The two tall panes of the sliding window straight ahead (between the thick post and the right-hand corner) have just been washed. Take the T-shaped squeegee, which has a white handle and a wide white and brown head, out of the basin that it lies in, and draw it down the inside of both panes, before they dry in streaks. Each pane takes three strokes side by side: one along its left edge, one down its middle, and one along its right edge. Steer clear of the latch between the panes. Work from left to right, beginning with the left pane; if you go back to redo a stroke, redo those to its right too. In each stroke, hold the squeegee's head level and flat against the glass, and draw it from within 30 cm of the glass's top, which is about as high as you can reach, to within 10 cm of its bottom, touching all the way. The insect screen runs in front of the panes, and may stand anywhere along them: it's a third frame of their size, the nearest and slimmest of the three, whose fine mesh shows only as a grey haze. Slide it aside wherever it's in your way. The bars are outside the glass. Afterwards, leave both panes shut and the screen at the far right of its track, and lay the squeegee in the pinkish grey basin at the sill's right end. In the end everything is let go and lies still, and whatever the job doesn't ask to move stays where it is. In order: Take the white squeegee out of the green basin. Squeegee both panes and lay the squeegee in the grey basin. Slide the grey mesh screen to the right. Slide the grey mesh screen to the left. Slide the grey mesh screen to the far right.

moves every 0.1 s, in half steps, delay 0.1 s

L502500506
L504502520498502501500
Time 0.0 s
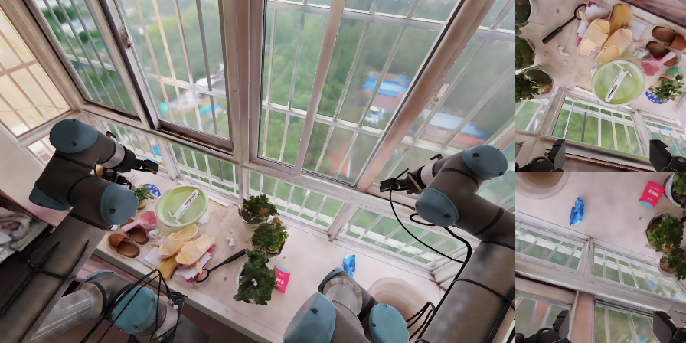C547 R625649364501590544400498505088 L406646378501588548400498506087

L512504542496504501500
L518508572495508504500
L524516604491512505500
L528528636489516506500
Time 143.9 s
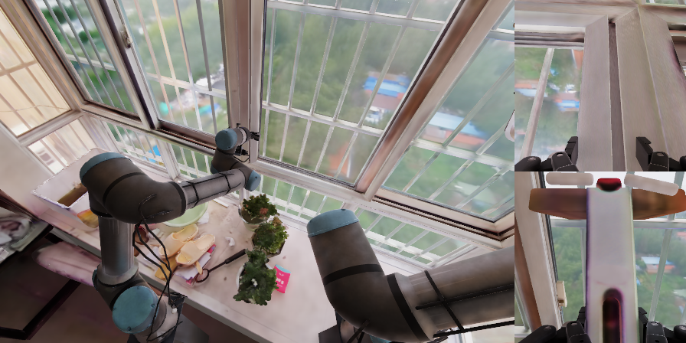C547 R664557366536541584592500461051 L500670469529551581406500534064

R504498499 L487498504
R504498499 L487498504
R504500499 L487498504
R504500499 L487498504
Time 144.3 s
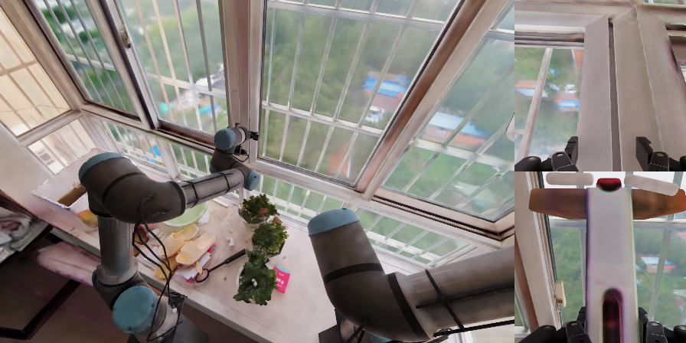C547 R665557366536541584592500461051 L499670469529551581406500534064

R504500499 L488498502
R504500499 L488498502
R506500498 L488498502
R506498498 L486498503
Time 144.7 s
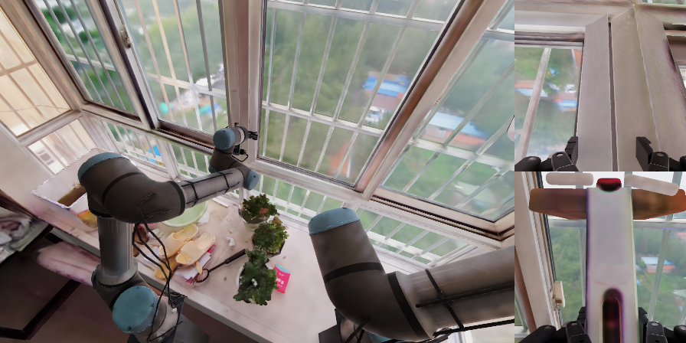C547 R665558366536541584592500461051 L498670469530550581406500534064

R504498499 L488498502
L490498501
L492498501
L494498500
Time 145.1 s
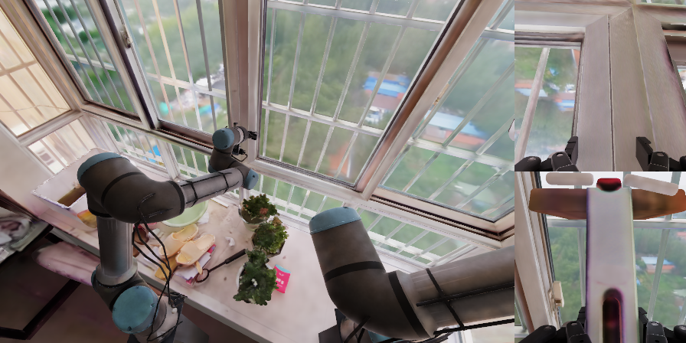C547 R666557366536541584592500461051 L497670470529550581406500534064

L494498500
L496498501
hold
hold
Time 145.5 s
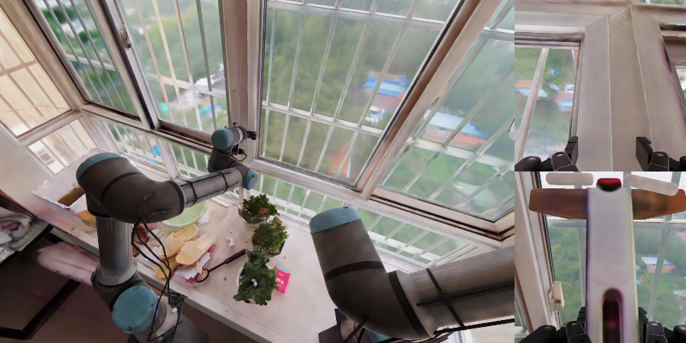C547 R666557366536541584592500461051 L496670470529550581406500534064

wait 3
R504500511
R509500522
R513500534
R518500540
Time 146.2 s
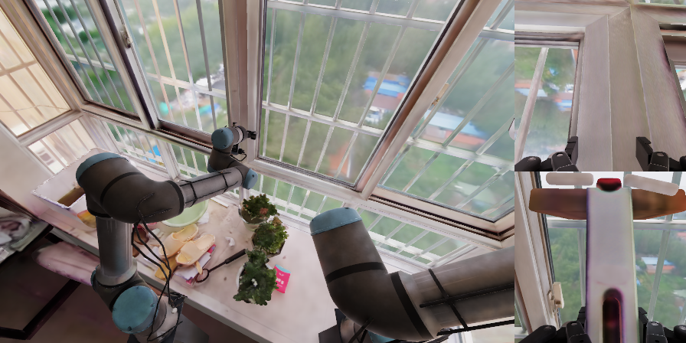C547 R667557368536541584592499461051 L496669470529550581406500534064

R519502544
R520500546
R519500544
R516498543
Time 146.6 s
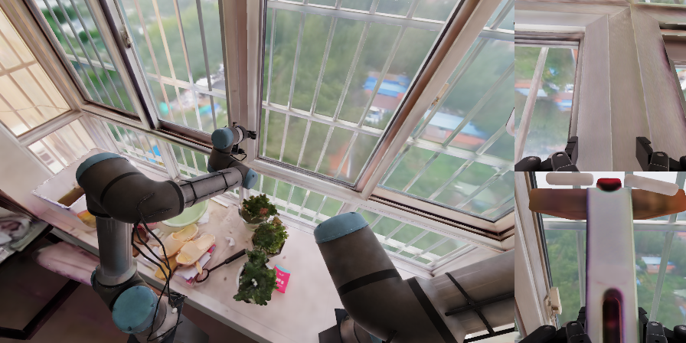C547 R669557373536541584592500461051 L496669470529550581406500534064

R516498541
R515498537
R514498535
R513500532
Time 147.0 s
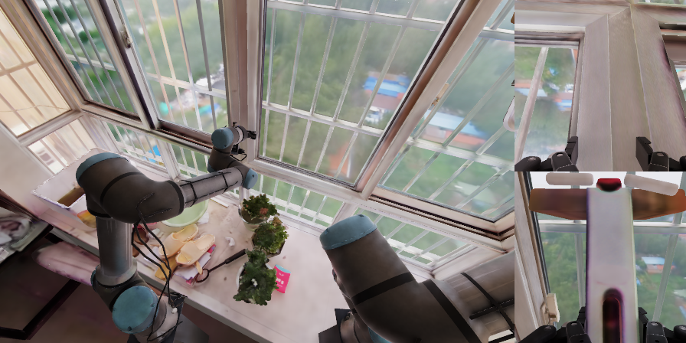C547 R671557377536541584592500461051 L496669470529550581406500534064

R511500528
R511500526
R509498522
R507498521
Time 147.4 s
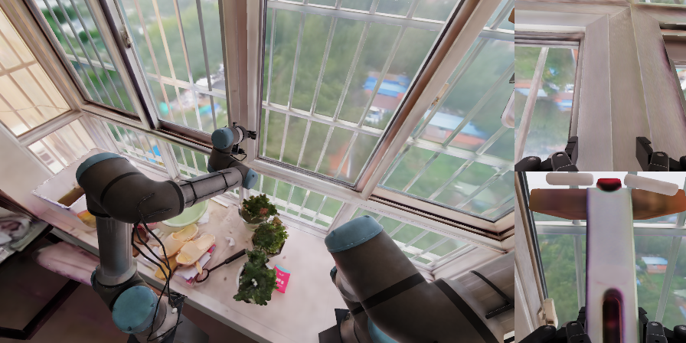C547 R672557381536541584592500461051 L496669470529550581406500534064

R506498519
R506498517
R505500515
R504500513
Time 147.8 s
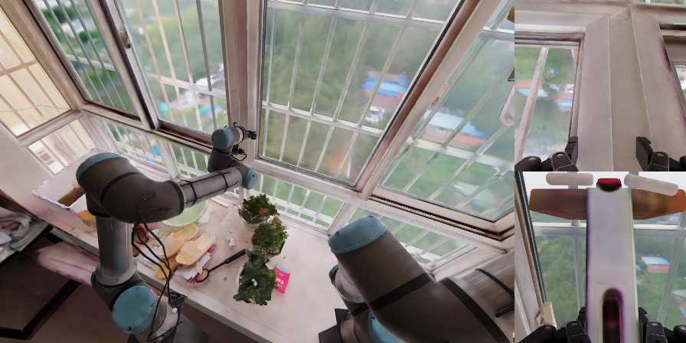C547 R673557383536541584592500461051 L496669470529550581406500534064

R504500513498502501490
R504498511
R503498509
R503498508
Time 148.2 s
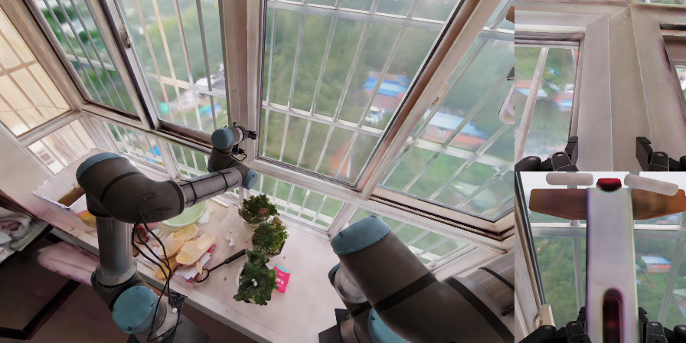C547 R674557384536542583592500460051 L496669470529550581406500534064

R503500508
R503500508
R503500508
R503500508498500501490
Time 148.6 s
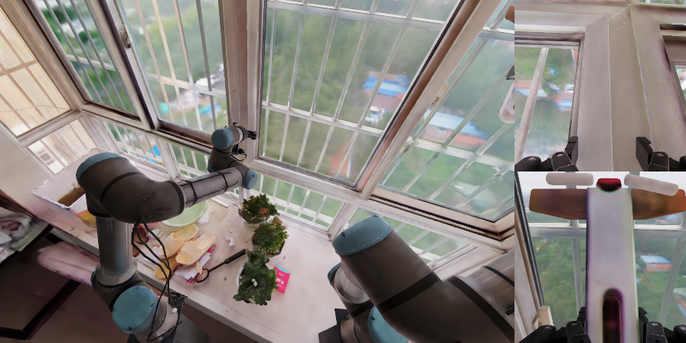C547 R674557385536542583592500460051 L496669470529550581406500534064

R503500508
R503500508
R503500508497500503490
R503500508
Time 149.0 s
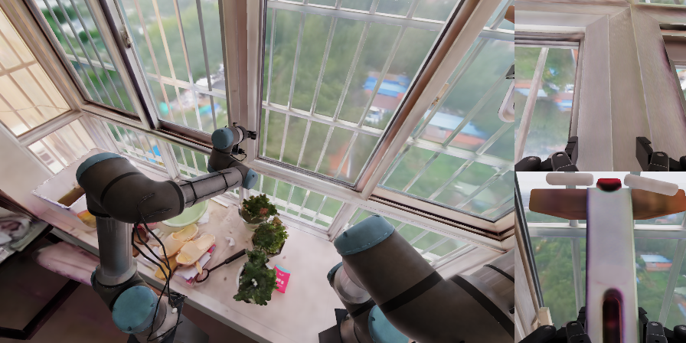C547 R675557386536543583592499460051 L496669470529550581406500534064

R503500508
R502500506
R501500504
hold
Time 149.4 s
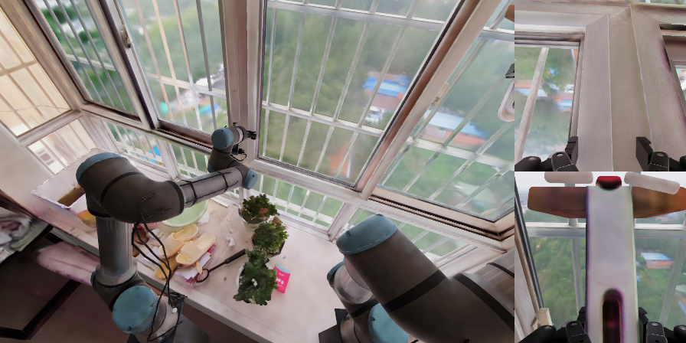C547 R675557387536544582592500460051 L496669470529550581406500534064

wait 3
R500512500
R500524500498500501490
R500536500
R497544499
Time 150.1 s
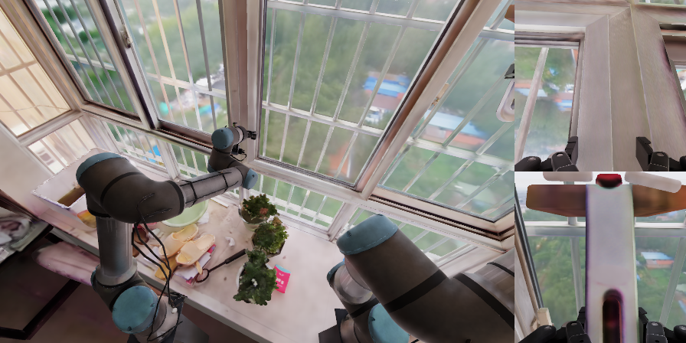C547 R675559387536544582592500460051 L496669470529550581406500534064

R497548499
R497548497
R497550497497500499490
R499550496
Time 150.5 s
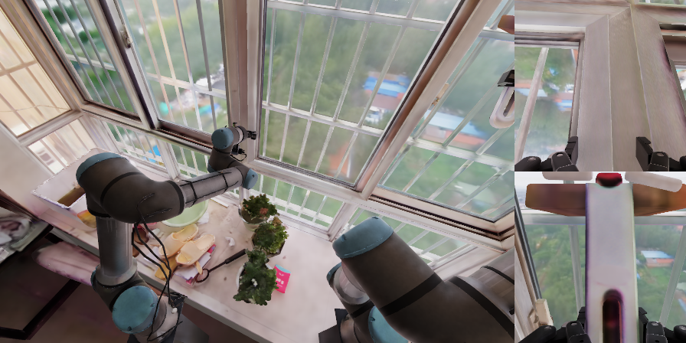C547 R675565387536545582592500460051 L496669470529550581406500534064

R499540498
R499540498
R497540499498500501490
R497544499
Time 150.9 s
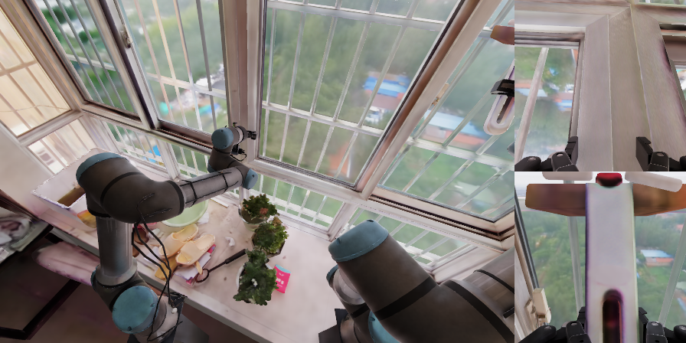C547 R675570387536546582592500460051 L496669470529550581406500534064

R497548499
R497548499498500501490
R499550496
R499550496496498501490
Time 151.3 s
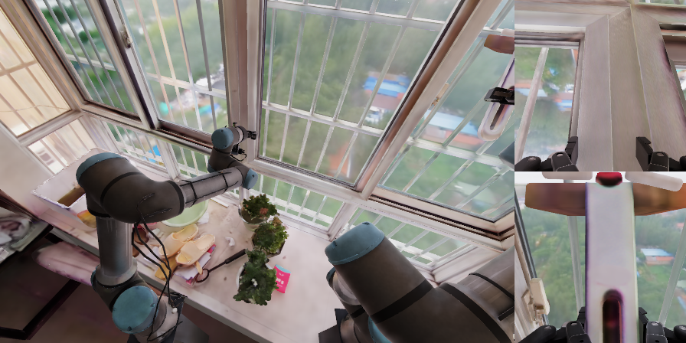C547 R675576387535547581592500460051 L496669470529550581406500534064

R499550496
R499540498
R499540498
R499542498
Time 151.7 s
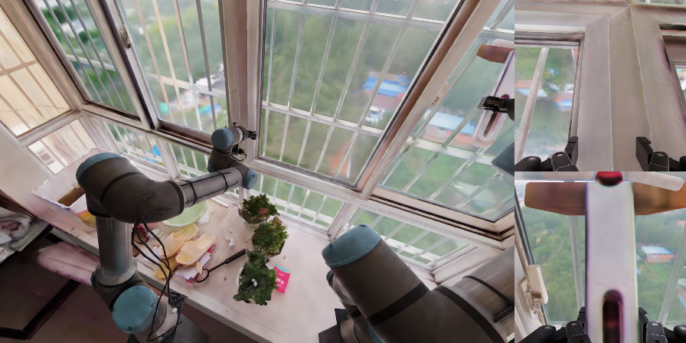C547 R675581387535548581592500460051 L496669470529550581406500534064

R499544498
R499546496498500501490
R499548496
R499550496
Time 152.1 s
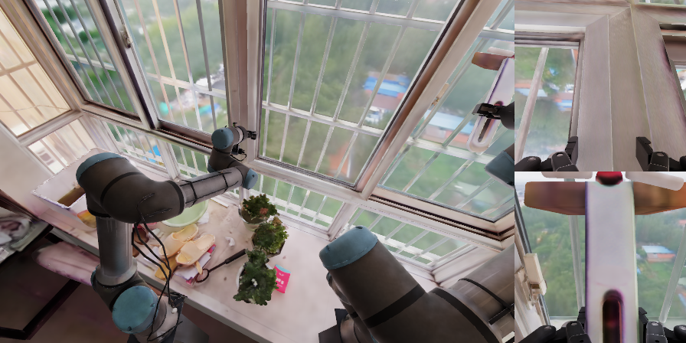C547 R675586387534548581592500461051 L496669470529550581406500534064

R499550496
R499550496497500499490
R499540498
R499540498
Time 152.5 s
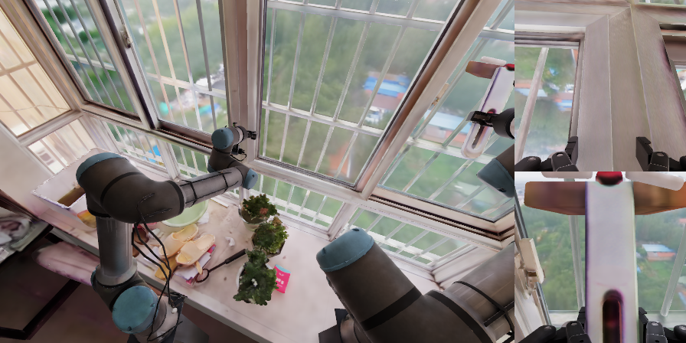C547 R675592386534549580592500460051 L496669470529550581406500534064

R497542499498500501490
R497544499
R497548497
R497548497498500501490
